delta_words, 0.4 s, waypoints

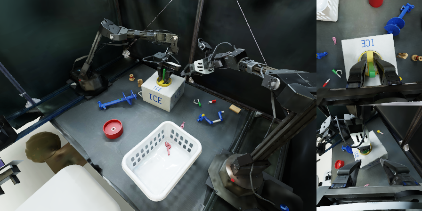R 143 450 639, -64 61 46, 75 39 53, 59. L 24 521 675, -29 87 -40, -80 0 59, 19. Camera 654, 0 73 68, 100 0 0

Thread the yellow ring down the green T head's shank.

R right 0 open 1 L down 3 away 1 tipright 1 close 19
